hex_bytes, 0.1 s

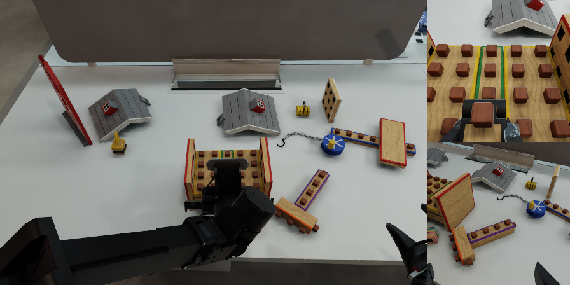R 306 486 234, -42 31 85, 90 1 44, 75. L 11 591 371, 1 48 88, 100 -1 -1, 31. Camera 701, -3 77 64, 100 3 0

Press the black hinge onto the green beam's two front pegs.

8008008008008008002567E77FB8067FD7E7819FFF
